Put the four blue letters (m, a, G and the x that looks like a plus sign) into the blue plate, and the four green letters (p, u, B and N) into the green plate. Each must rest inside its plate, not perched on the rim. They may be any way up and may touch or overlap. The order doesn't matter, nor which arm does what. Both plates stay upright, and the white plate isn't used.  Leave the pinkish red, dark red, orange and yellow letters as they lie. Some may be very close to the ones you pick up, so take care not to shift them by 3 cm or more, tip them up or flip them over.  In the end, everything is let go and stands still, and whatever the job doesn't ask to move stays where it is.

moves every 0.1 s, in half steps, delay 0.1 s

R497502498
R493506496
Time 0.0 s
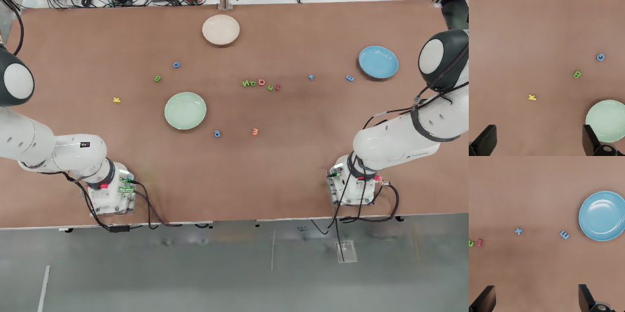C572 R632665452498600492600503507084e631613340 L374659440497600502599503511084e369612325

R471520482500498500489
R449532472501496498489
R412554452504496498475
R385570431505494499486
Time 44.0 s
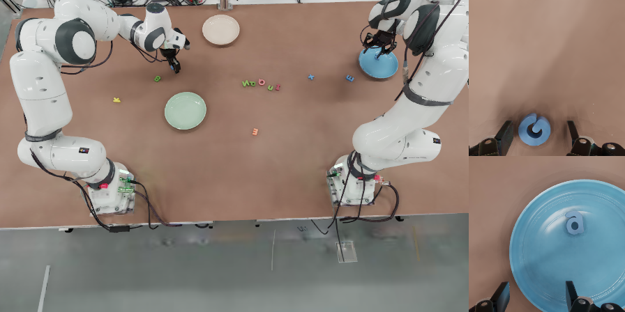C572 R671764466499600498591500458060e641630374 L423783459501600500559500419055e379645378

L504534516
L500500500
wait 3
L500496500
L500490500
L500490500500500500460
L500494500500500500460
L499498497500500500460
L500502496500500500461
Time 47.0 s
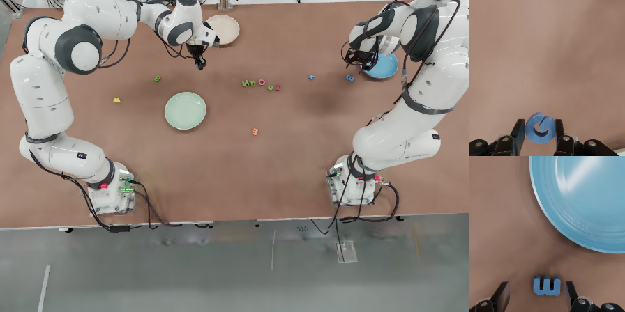C572 R649772448498600497586500448060e634624367 L466762445501600503551502414032e394640369

R497488486505504499500 L680562480495508501490
R499488490505504499500 L652570489495506501490
R499488490505504499500 L626574496496504500490
R499488490 L582562507
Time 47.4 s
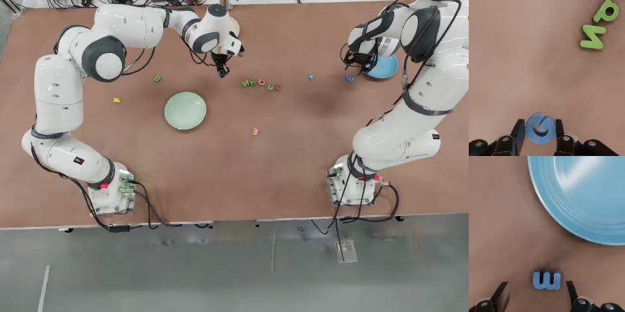C572 R649772447498600498585500448060e633624366 L487767439501600502547501412032e404649371

R497488489 L547546514
R497488489 L521528520
R497488489 L509514520
R498490492 L505508515
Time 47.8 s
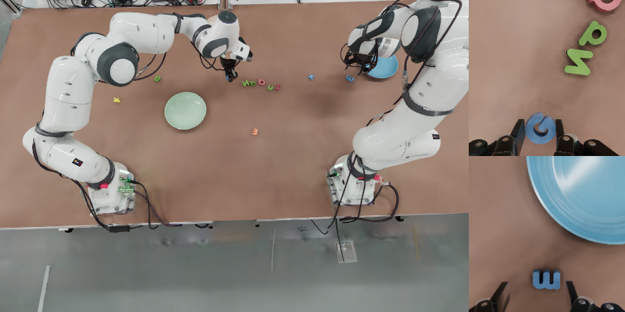C572 R649771447498600499585501447060e633623365 L495773439502600501547500412032e409656373

R498490492 L505508510
R498492492 L505512508
R499494495 L505514508
R499496495 L506514506
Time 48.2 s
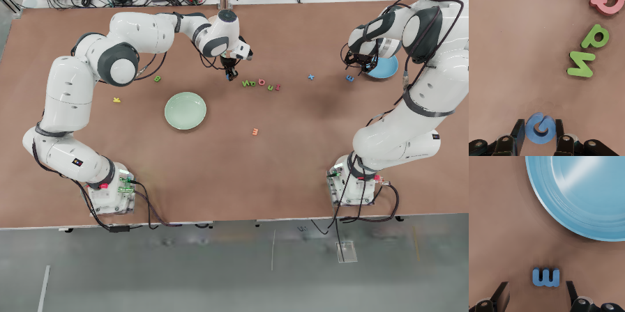C572 R649771447498600499585501447060e633623365 L495772439502600501547500412032e409657373

R499496497 L508512507
R499496497 L508510507
R499496497 L508510507
R499496497 L508508507
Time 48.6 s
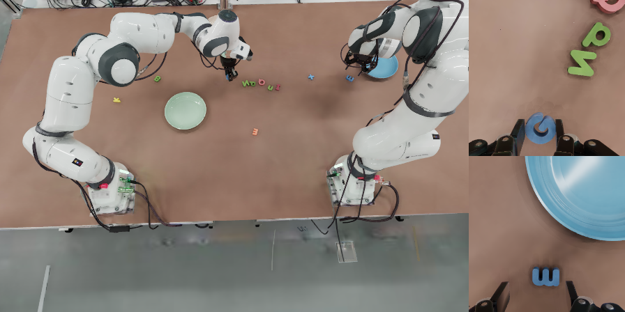C572 R649771447498600499585501447060e633623364 L495773439502600501547500412032e409657374

R499496497 L508508507
R499496497 L508508507
R499496497 L508510507
L508510507
L506508506
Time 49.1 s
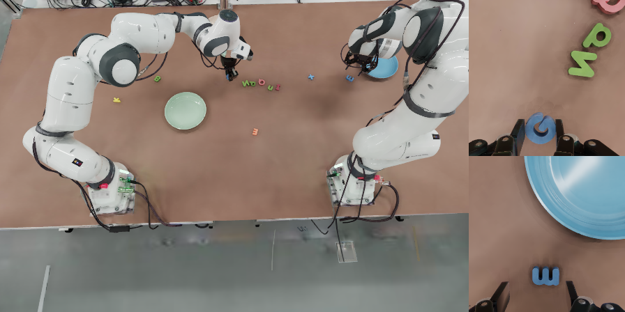C572 R649770446498600500584501446060e633622364 L495773440501600500548500412032e410658374

L502506504
L501502503
hold
hold
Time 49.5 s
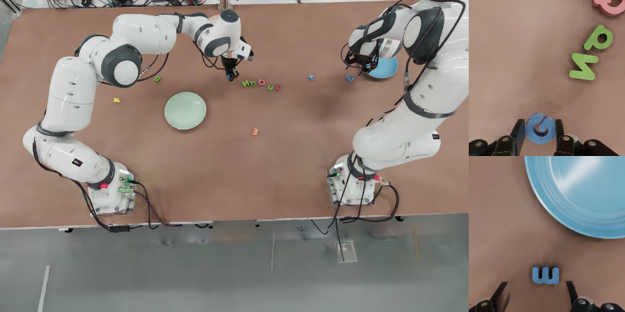C572 R649770446498600500584501446060e633622363 L495774440501600500548500412032e410659374

hold
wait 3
R502508501 L502506501
R503514499 L502512501
R503518499 L502514501
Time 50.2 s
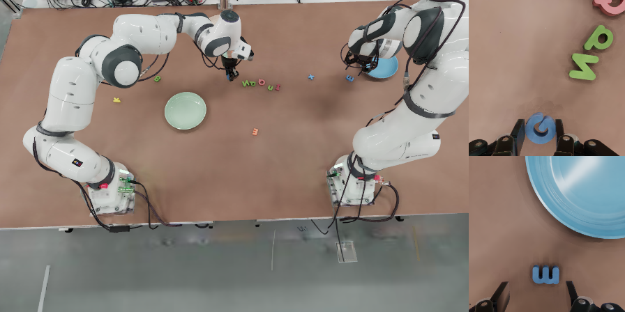C572 R649770446499600500584501446060e633622363 L495774440501600500548500412032e411660374

R505522499 L502516504
R509526501 L504516505
R510528503 L506516506
R511532504 L506518506
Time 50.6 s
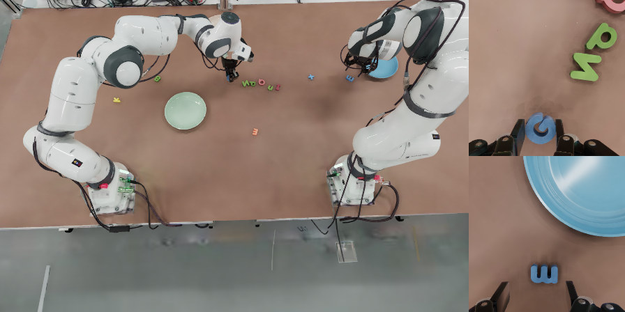C572 R649771445499600500584501446060e633622364 L495776440500600500548500412032e411661374

R511534504 L507518504
R510534506 L507518504
R510534506 L505516503
R508534507 L504514505
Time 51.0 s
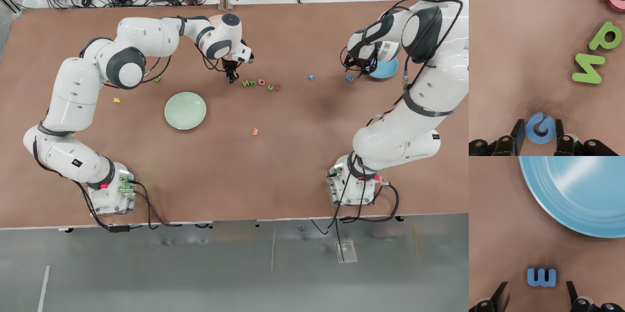C572 R649774445500600500584501446060e633623365 L496779440500600500548500412032e412663375

R507532509 L504512505
R504532509 L506510506
R504534509 L506510506
R505532510 L509508505
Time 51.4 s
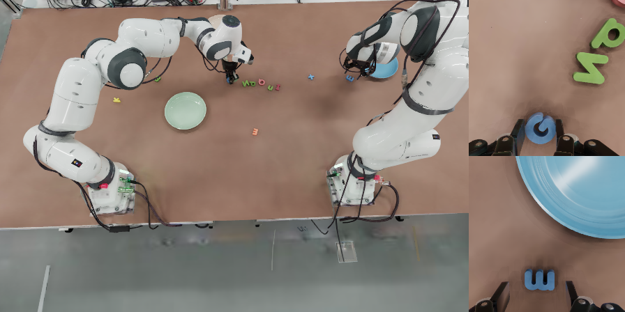C572 R649776445500600500584500446060e633624367 L495781440499600499548500412032e412664375

R505534510 L509508505
R505534510 L509508505
R504530512 L506506506
R504528512 L506506506
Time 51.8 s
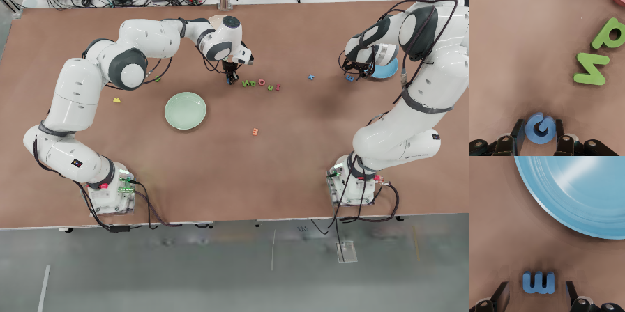C572 R650778444500600500584500446060e634625369 L495781440499600499547500412032e412664375

R503526514 L506506506
R505526515 L506506506
R505526515 L507506504
R505526515 L507504504
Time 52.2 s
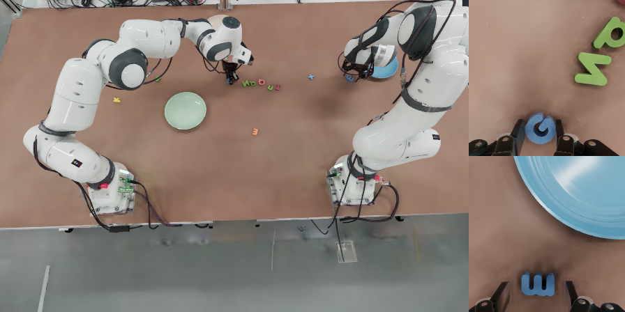C572 R650780444500600500584500446060e634626370 L495782440499600499547500412032e413665375

R505526515 L507504504
R505528515 L507504504
R504528516 L507504504
R504528516 L505504503
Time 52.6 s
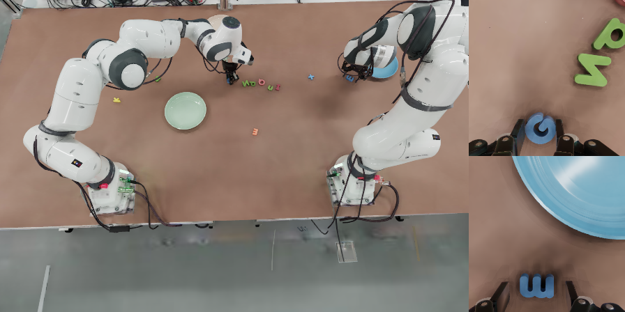C572 R650781444500600500584500446060e634627371 L496782441500600500547500412032e413665375

R504528516 L503504502
R504528516 L502504501
R506528518
R506528518
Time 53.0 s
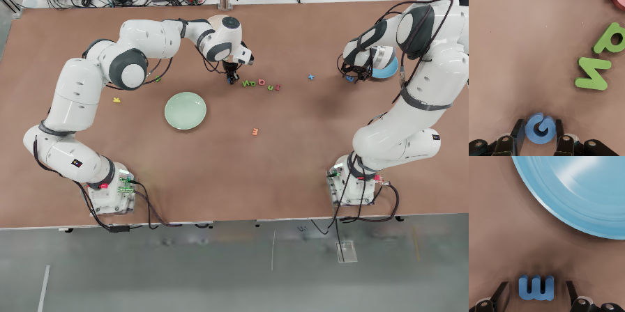C572 R650783444501600500584500447060e634627371 L496782441501600500547500412032e413665375

R505528519
R504532516
R504534516
R500500500500500500500 L500500500
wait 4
